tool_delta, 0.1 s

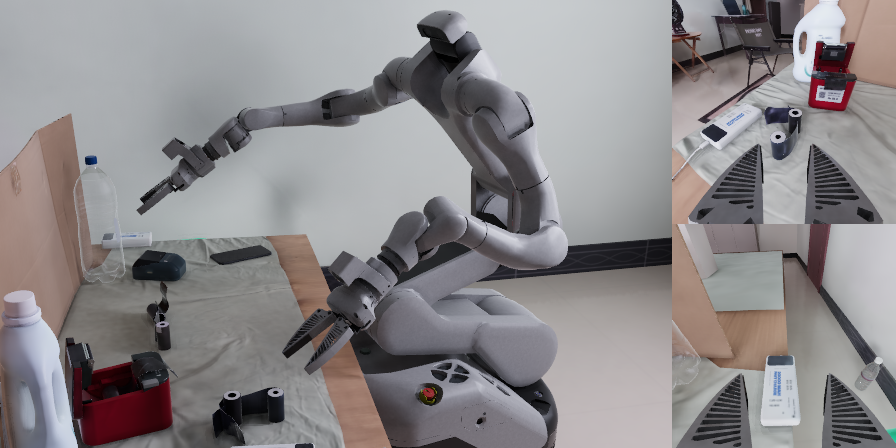R -557 730 2162, -79 59 -14, -15 3 99, 103. L -66 742 1300, -67 54 -50, -60 0 80, 63. Base. Camera 840, 0 34 94, 100 0 0

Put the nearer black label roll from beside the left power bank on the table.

R499498500500500501502 L497483497502500499503 B500500500
